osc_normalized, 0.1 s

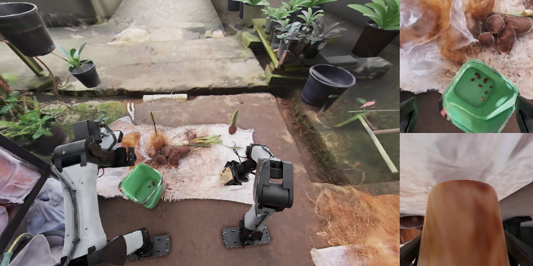R 246 -169 71, -4 72 -70, -100 -5 0, 67. L 271 260 302, 46 -2 -89, -1 -100 1, 98. Camera -68 -32 842, 63 -4 -78, -9 -100 -3

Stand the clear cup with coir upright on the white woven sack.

[0.002, 0.001, -0.009, 0.000, 0.000, 0.000, -0.29, 0.000, 0.000, 0.000, 0.000, 0.000, 0.000, -1.00]
